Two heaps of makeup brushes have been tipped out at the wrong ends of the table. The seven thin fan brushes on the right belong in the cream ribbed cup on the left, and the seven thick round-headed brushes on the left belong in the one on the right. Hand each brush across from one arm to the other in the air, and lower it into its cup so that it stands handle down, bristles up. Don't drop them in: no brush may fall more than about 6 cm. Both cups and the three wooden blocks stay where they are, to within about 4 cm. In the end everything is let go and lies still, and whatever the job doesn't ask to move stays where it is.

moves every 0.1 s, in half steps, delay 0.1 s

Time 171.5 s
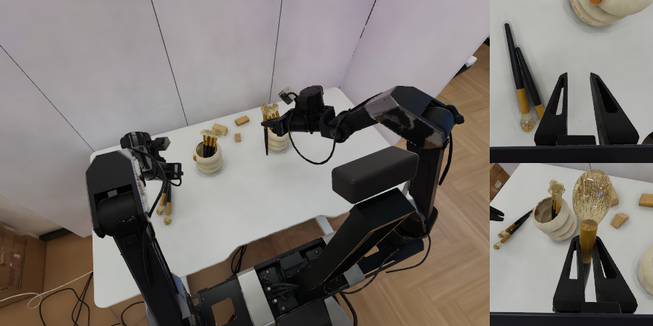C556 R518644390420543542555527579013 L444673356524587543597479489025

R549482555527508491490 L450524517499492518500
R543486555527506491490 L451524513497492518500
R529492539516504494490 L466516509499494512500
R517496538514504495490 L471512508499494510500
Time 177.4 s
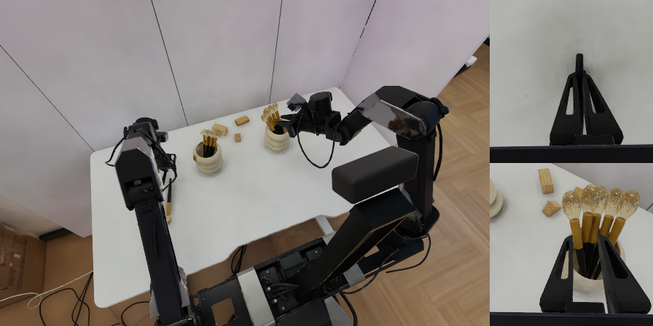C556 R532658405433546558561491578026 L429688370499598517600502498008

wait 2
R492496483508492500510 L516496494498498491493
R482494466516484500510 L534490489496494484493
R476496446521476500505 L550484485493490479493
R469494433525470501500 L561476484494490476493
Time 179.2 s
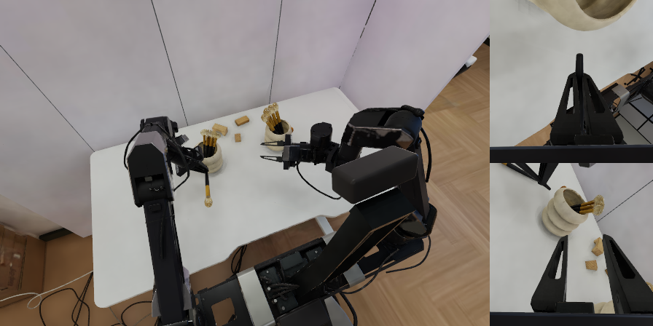C556 R513653363403519517500433575036 L472673360561579507573441533008

R469494431525470501500 L567474498490488470493
R471494434525470501500 L563476499492490471493
R481494457516480500500 L542486499495496482493
R483494464512484501500 L534490499495496486493
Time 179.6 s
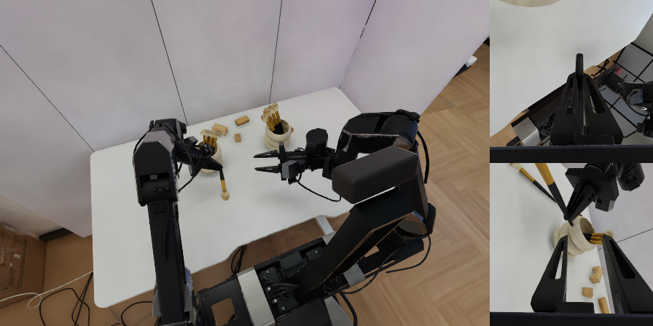C556 R508652352402517502488422562036 L483669360574567507559431542008

R483494464515484500500 L535486501495492482493
R482492462513484499500 L535486499495494482493
R486492469510486501500 L531488500497496487493
R491490481506492502500 L516494500500498494493
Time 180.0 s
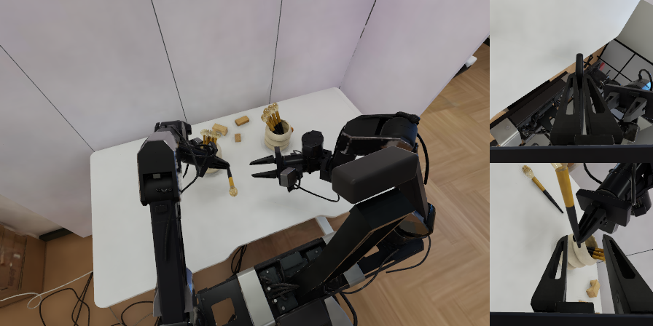C556 R506652347402518494481417553036 L489667361580559509549427547008

R492494483506494502500 L515494498500498494493
R492492483506492502500 L515492500498498493493
R491492481506492502500 L517492498498498493493
R491492481508492502500 L518492501498498491493
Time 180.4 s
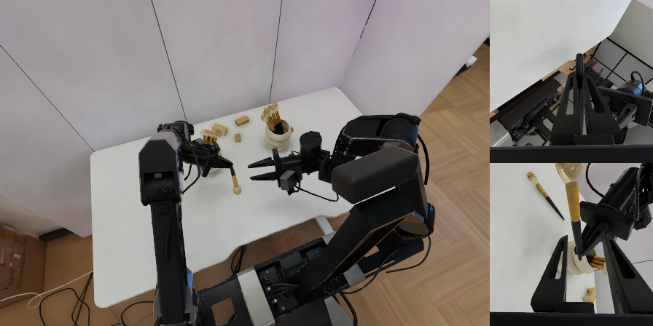C556 R504652344402518490479416550036 L492666361582556510545425549008

R491494479508492502500 L519494499498498491493
R491494481506492502500 L516494500498498493493
R494494486 L511496499
R496494493 L506496500
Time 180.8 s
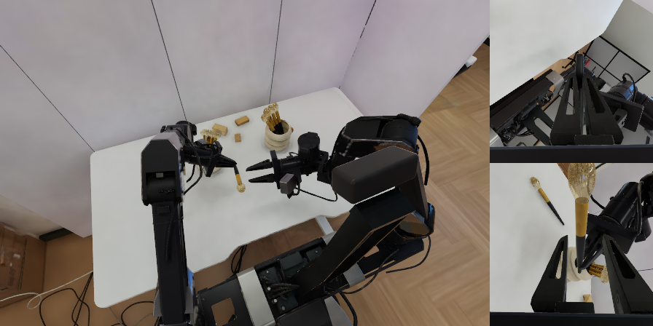C556 R503652342403518487478414545036 L494665361584553510541424551008

R497494495 L502498499
R497494495
R499496496 L502498499
R499496496 L502498499
R499496496
R499498498
hold
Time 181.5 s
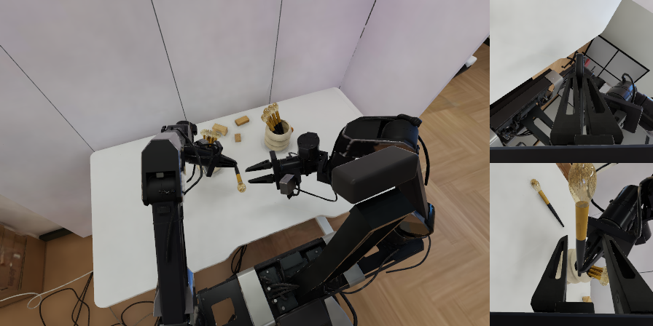C556 R503651341403518487478414545036 L494665361585552510541424550008

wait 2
R484508498500500500492
R469516493500500500492
R458520493500500500495
R457518492
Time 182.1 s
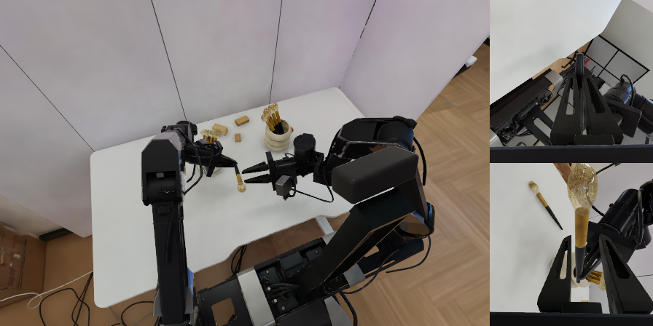C556 R498652340402517486478413544028 L494665361585552510541424550008

R472510496501500498472
R490506499501500498472
R499502502498502499486
R499502502498502499488
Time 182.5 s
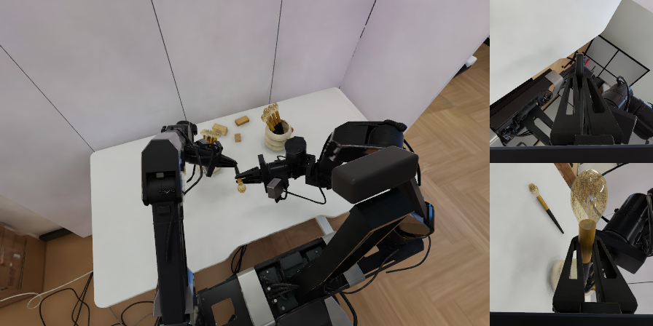C556 R495653339403518486478413544013 L494665361585552510541424550008

R499502502500500500488
R499504502500500500488
L500500500500500500514
R501504502 L500500500500500500514
L500500500500500500511
hold
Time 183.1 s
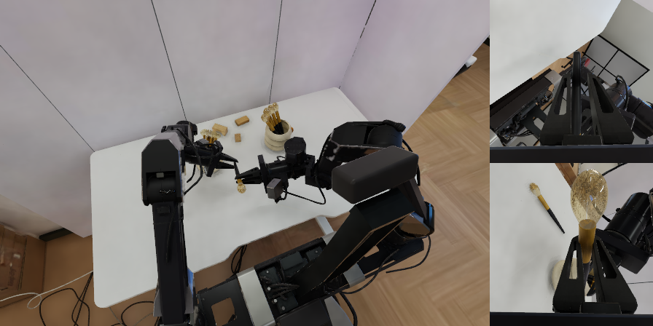C556 R495654340403518486477413544013 L494665361585552510541424550021

hold
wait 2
R504498501 L482490497
R508496502 L464478496
R516494519492508500490 L457478498501498502500
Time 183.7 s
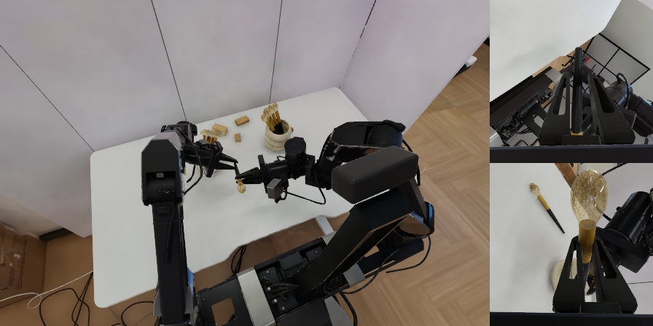C556 R495654339403518486477413544013 L493663359585552509542424550021

R521488535485514500490 L458488501503498505500
R529486552481520503490 L456502494506502514500
R533484561478524504490 L448510492510504524500
R536486566477524502490 L445514489509502527507
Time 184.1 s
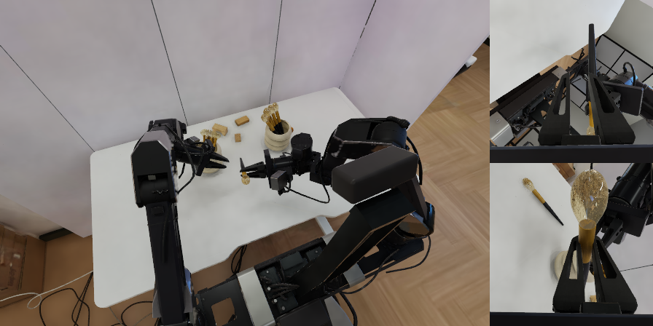C556 R500652348401516494484420558013 L484663359580559510549426546021

R536484566477524502490 L447512489511502528507
R538482566476526504490 L450514486511504528505
R536484564476526504490 L450516486511504526500
R536484564477524502490 L450516486511504526500
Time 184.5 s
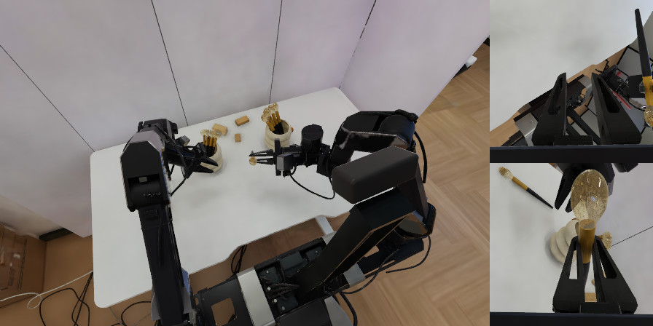C556 R507650360401514508496432573013 L475666356568573513564434539028

R536482564477524502490 L448516486511504528500
R538482565476526504490 L448516486511504528500
R538482565476526504490 L450516486511502528500
R538484565477524502490 L450516486511502528500
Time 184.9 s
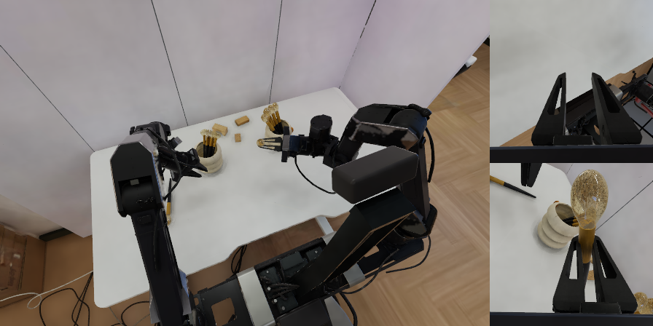C556 R514647372403515521510446584013 L465669354553583517577445532028

R536482564477524502490 L450516484511504528500
R536480566478526504490 L448516486511504528500
R536480566478526504490 L450516484511504528500
R536482566477524502490 L450516484511504526500
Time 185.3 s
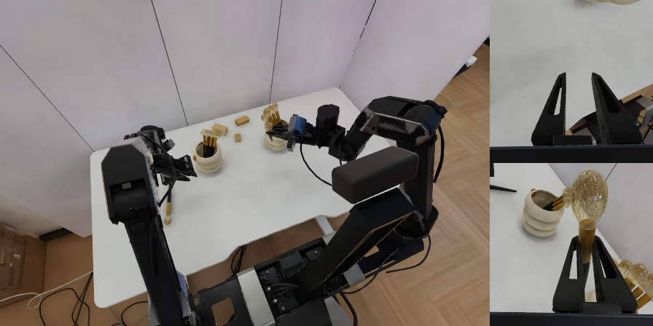C556 R521645384408519534525462589013 L456673352536591523588459525028

R536478566477524502490 L450516484511504526500
R536476566478526504490 L448518484511502528500
R536478564478526504490 L448518484509504527500
R531482567477526502490 L451516482509504527500
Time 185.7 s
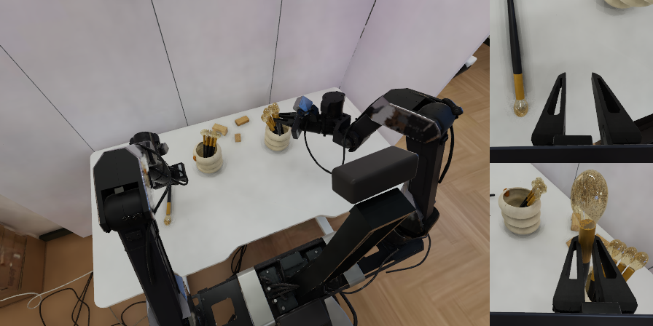C556 R527642396414525545540479589013 L447676349519594529595475519028

R525484567479524502490 L452516485510502525500
R514484545489514503490 L470510488506502516500
R508492539489512503490 L474508489505500514500
R504498538485514502490 L471508492506502516500
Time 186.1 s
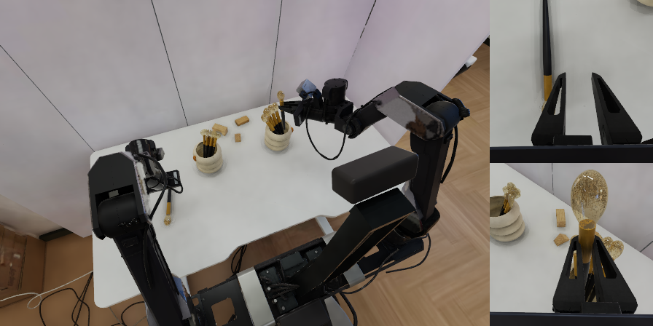C556 R530640405419529551551491586013 L440678348507594534598487516028

R503498540487514501490 L472508490506502514500
R501498534492512500490 L475508491505500512500
R500498521496506501490 L483506493502500507500
R500500516496504501490 L487504494500500506500
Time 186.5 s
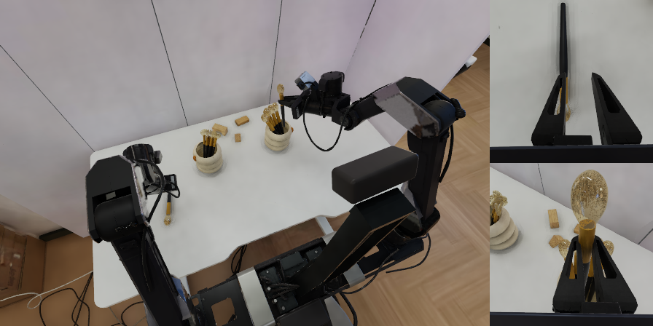C556 R531640411423532555557496582013 L436680346501593537599494514028

R500502516494506500490 L487502496500500506500
R497502518494506500490 L487504494502500507500
R497502518496506501490 L487502496502500507500
R497502518496506501490 L487504494502500507500
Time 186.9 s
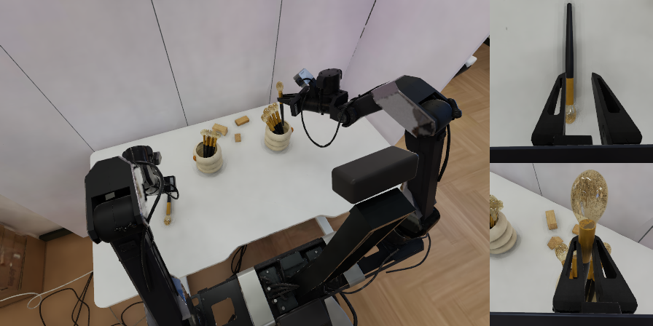C556 R530640414424534556559500580013 L435680346497592538599497513028

R497502518494506498490 L485502496502500507500
R499500512 L489502495
R500498506 L492500498
L494500498
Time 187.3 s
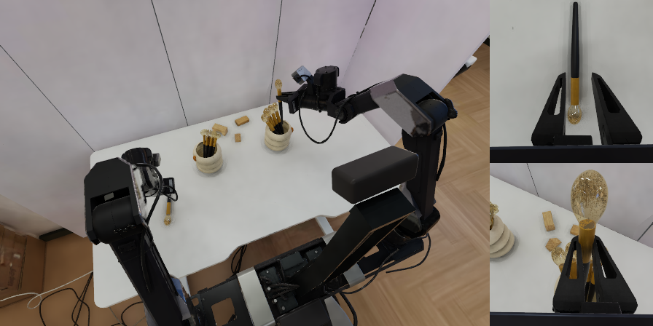C556 R529640416426535557561502579013 L433680345495592539599499513028

L494500498
L494500498
L494500498
hold
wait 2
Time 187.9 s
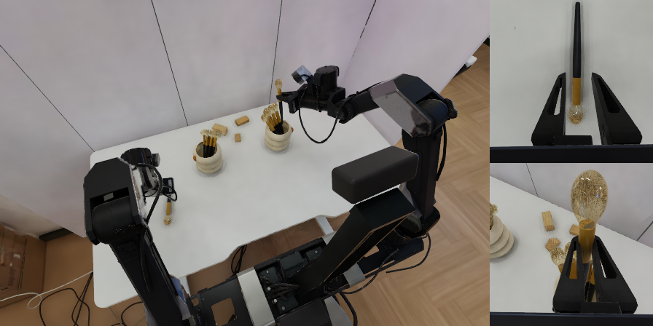C556 R530640416426536557561502579013 L433680345495592539599500513028

hold
R502518499 L501514498492500498500
R504536499498500499490 L503528497484500498500
R507562498495500496490 L505546497474500497500
R507572496493500494490 L508558494468502495500
R506574493493498494490 L511558499472502494500
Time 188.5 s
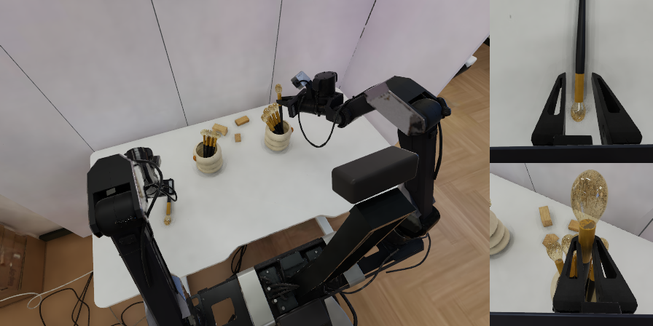C556 R531649416427538557562502578013 L432687344496597525599501514028

R506570493495498495490 L508554500476502496500
R505562495495498495490 L505544504486502498500
R504556495495498495490 L505538505494502498500
R502546494 L505534505
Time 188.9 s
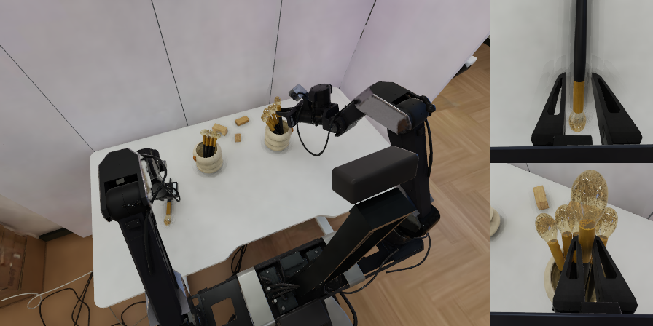C556 R532661416428542555562503578013 L433696343498599515599500513028

R502540494497498497490 L505530505
R501524496499500498515 L505520504498500499472
R501508498500500500515 L506510502498500499472
R499500498500498500512 L504504501500500500485
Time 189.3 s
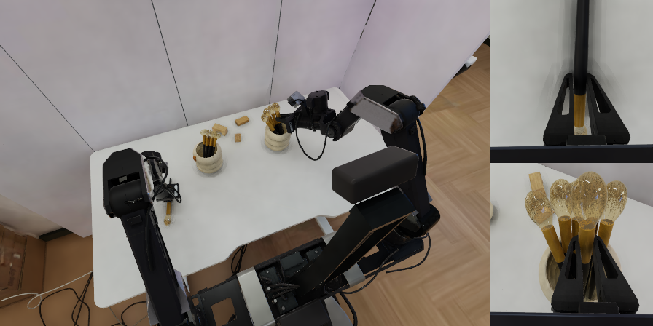C556 R532666415429543555562503578025 L433699344498599515599500513013

L504506499500500500488
L504504501500500500488
L504504501498500499488
L504504501
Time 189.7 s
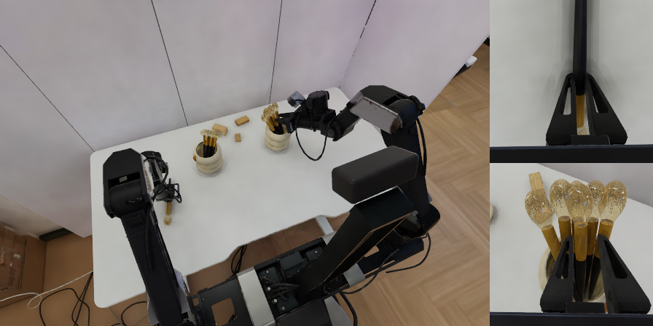C556 R532666415428544555562503579026 L433699345497599515599501513013

R507490491 L504492499
R514480487 L503480497
R524466480 L502460499
R531460477 L499444504
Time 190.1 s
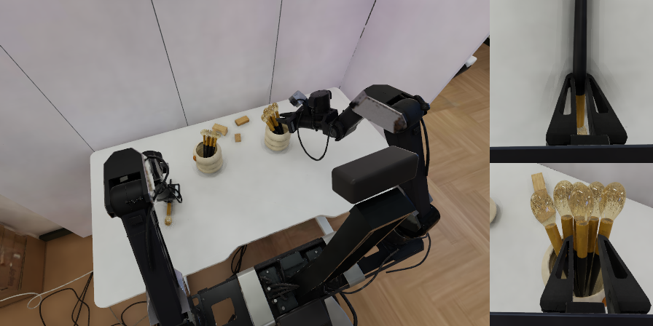C556 R534663413428543554561503579026 L434698343498599512599500513013

R529464479 L497442510
R524470482 L498450508
R514486487 L499470504
R505496495 L499484504
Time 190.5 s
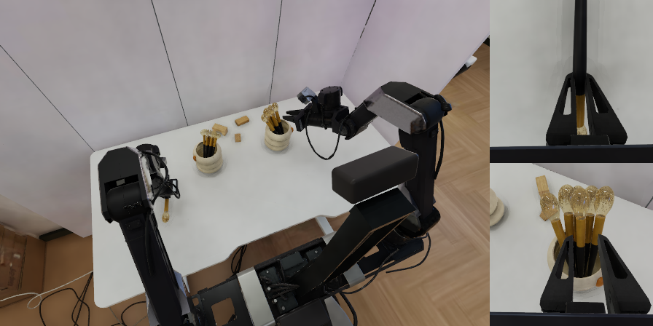C556 R538657410428543555562503579026 L434690344498599513599500513013

L497492503
L499494502
L498494501
L499494502
L499494502
L498496501
hold
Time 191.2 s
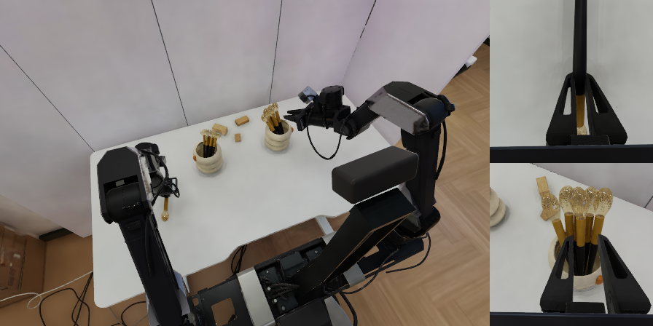C556 R539657410428543555561503579026 L434689344498599514599500513013

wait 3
R490500483508492500510 L517494498498498493490
R480500467515484500510 L534488497494494486490
R471502448518476501506 L552482498491492479490
R463502438522470502500 L565482499490492475490
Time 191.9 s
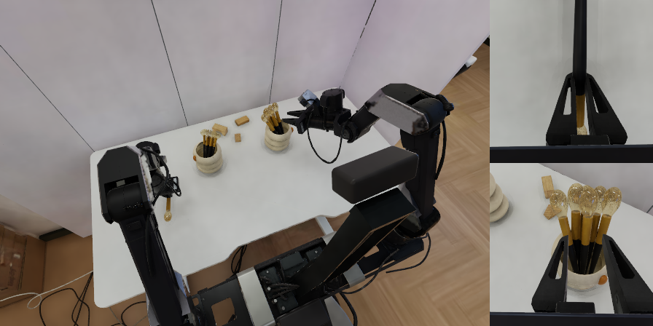C556 R536657405423538551554495584036 L439687343506599510598493517013

R462504434523468500500 L569482498489492472490
R462504435523470500500 L566482500487490473490
R462502435523470500500 L564482501487490473490
R462502434523468500500 L566484502487490473490
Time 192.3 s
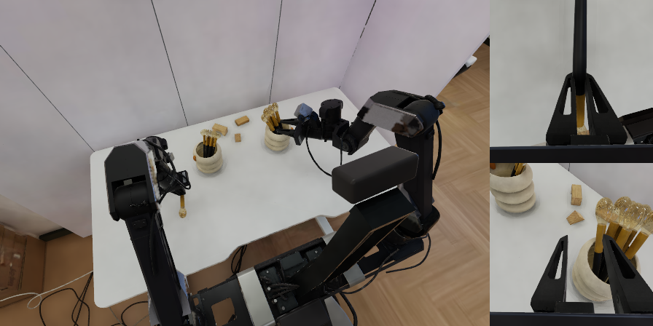C556 R529657393414531540535480591036 L452682343524597504593476526013

R462502434524468503500 L566484502487490472490
R462502435524470503500 L567484504487490472490
R462504435523470500500 L565484506487490473490
R462502434523468500500 L566482508487490473490
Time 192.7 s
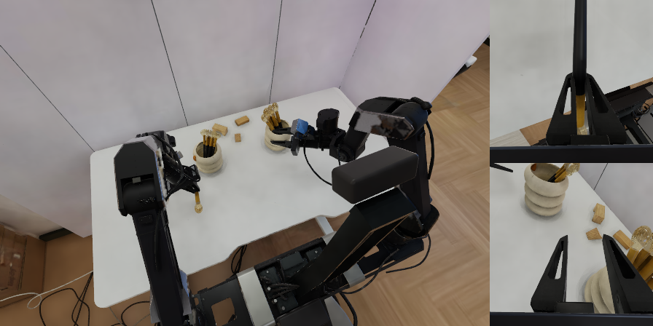C556 R522657381406525525516464592036 L465678344543590498584461536013

R462500434525468501500 L566482508487490472490
R464502436523470500500 L566484510487490472490
R462502434522468502500 L563484511485490471490
R462500434524468503500 L563484513487490472490
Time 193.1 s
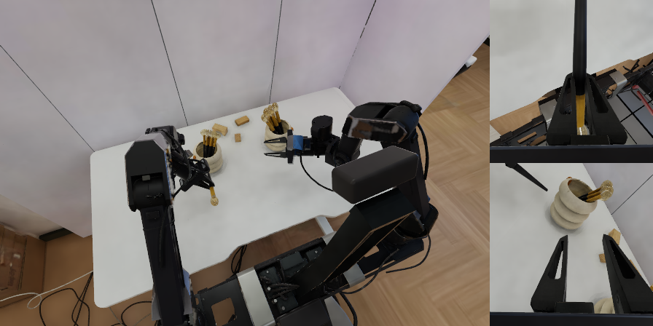C556 R516658369403522509496448586036 L478673346561579495572448547013

R464500436525468501500 L564484516487490472490
R463498438522470502500 L560484515487492473490
R476496460514482502500 L539492511490496483490
R479498465512484501500 L532494511494496486490
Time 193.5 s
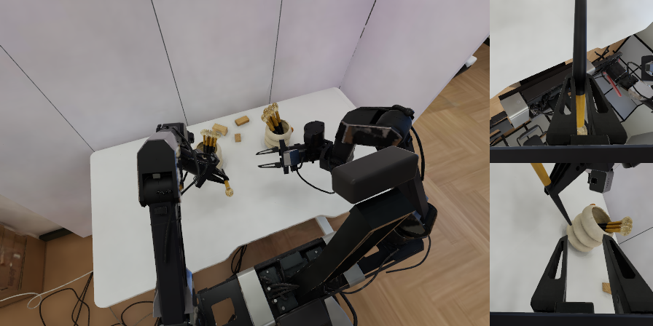C556 R510658358402521494482436575036 L489669348574567493559441555013

R478498467512484501500 L532492511492494485490
R477498464512484501500 L533492509494494486490
R481498470510486501500 L529496508493496488490
R489498480506490502500 L515498504496498493490
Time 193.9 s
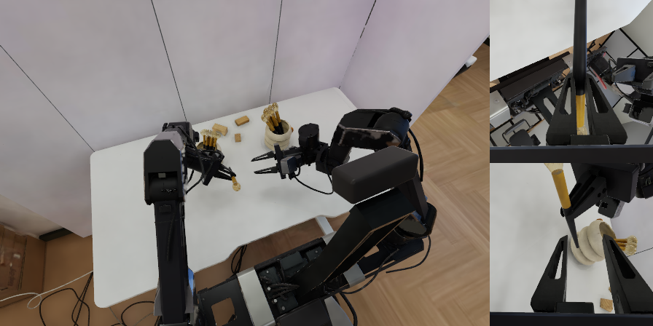C556 R507658353403522486475430567036 L494667351580559494551438560013

R490496485504492501500 L513502504497498495490
R490498485506492502500 L513498504496498493490
R488496482506492502500 L517498505496498493490
R488498482506492502500 L515500504496498493490
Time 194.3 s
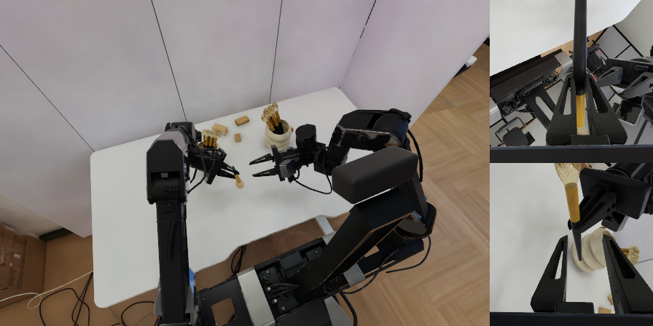C556 R506658351404522483472428564036 L496666351583556494547438562013

R489498480506492500500 L515498504496498493490
R488498482506492500500 L515498504498498493490
R491494487 L510502503
R493492494 L506502500
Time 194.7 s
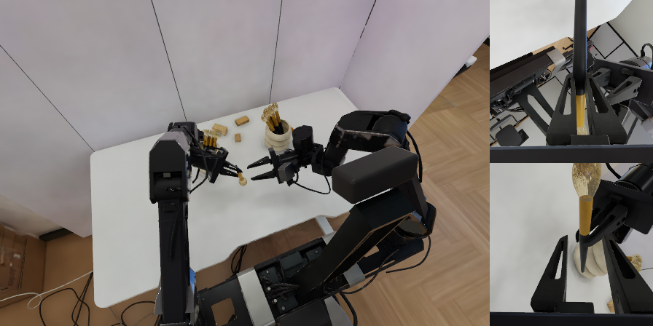C556 R505659348405524479469427560036 L499665352585553494544436563013

R497494495 L502504499
R497494495
R497494495 L502504499
R495494495
R497496497
R498496499
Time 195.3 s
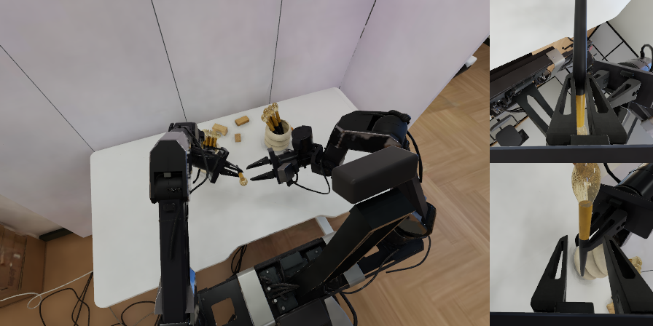C556 R504659348405523479469426560036 L499666352585553494544436563013

hold
hold
hold
hold
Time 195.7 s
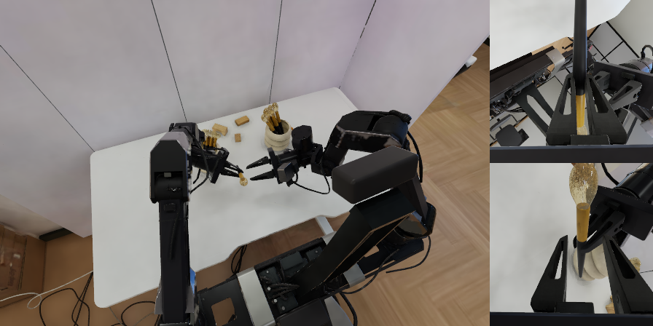C556 R504658348405523479469426560036 L499666352585552494544436564013

hold
R485506496500500500492
R467512493502500501492
R457518490502500501495
R457520490
R474514495498500499472
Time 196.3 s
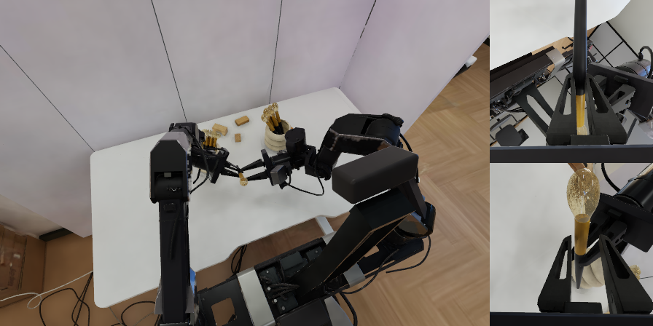C556 R497660346405522479470425558029 L499666352585552494544436564013

R490508497498500499472
R499504502500502500485
R499504504500502500488
R499504504500502500488
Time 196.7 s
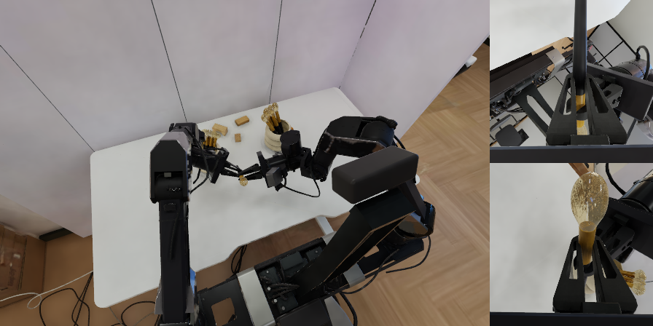C556 R496661346405522478469425559013 L499666352585552494544436564013

R499502504501502498488
R499502502 L500498500500500500514
L500498500500500500514
L500498500500500500511
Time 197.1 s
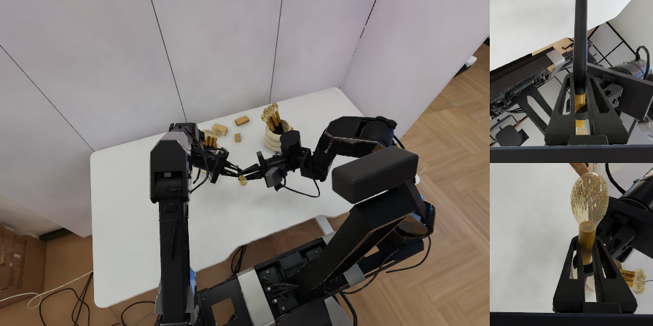C556 R496661346405523479469425559013 L499666352585552494544436564024

hold
hold
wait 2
R504498501 L481490501
R508498502 L464478502
